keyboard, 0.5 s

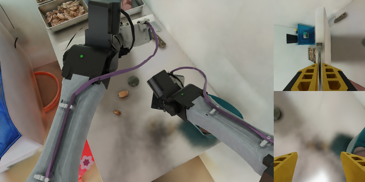R 126 635 293, 12 88 46, 98 -4 -19, 80. L -57 391 406, 7 50 86, 24 83 -50, 4. Camera 750, 0 88 47, 100 0 0

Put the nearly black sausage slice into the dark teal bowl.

R> a90 f59 w86 i7 q4 l2 z2 L> x4
